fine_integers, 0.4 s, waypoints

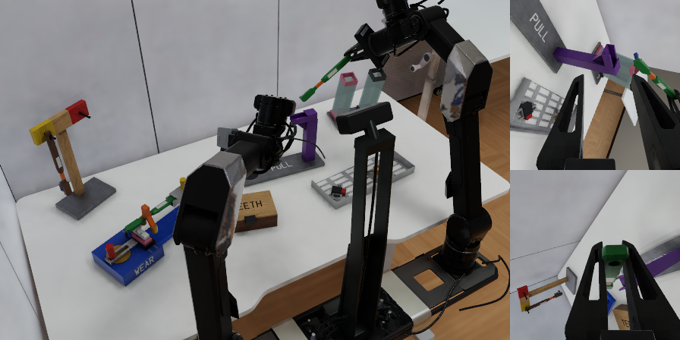R 434 -277 291, 73 28 -62, -47 -45 -76, 16. L 307 46 239, 77 -42 -48, 38 -30 87, 38. Camera -504 504 922, 68 -36 -65, -48 -88 -1
43388,-27659,29129,-20943,10810,-7636,1595,30695,4582,23899,18881,10284,6960,3816

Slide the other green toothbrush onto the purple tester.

40537,-20355,25926,-19568,13404,-3423,0,32791,-3162,24338,16374,10728,5607,3928
